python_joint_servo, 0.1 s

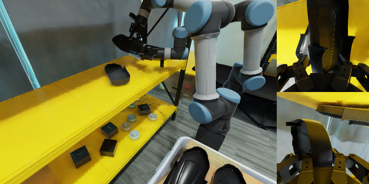R joints -148 -71 92 -19 93 -13, 565 252 913, 87 49 -4, -49 84 -23, 27. L joints -204 -71 64 -75 -61 -28, 650 234 986, 9 50 -86, 4 -87 -50, 62. Camera -26 1004 1231, 53 -64 -55, -77 -64 0
right.servo_j([-2.575, -1.235, 1.611, -0.332, 1.617, -0.231])
right.gripper.move(0.027)
left.servo_j([-3.564, -1.234, 1.114, -1.307, -1.061, -0.482])
left.gripper.move(0.062)

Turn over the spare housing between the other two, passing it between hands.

right.servo_j([-2.572, -1.235, 1.609, -0.331, 1.628, -0.230])
right.gripper.move(0.000)
left.servo_j([-3.564, -1.235, 1.114, -1.307, -1.061, -0.482])
